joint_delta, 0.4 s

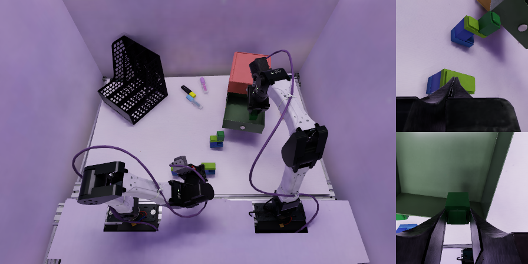R joints 14 107 108 -71 6 16, 382 -216 188, 36 -1 -93, -5 -100 -1, 31. L joints -86 85 32 5 -70 -85, 169 14 92, 95 -16 -25, 3 -79 61, 0. Camera -185 8 952, 52 2 -86, 0 -100 -2

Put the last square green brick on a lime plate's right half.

R541494591392513540486
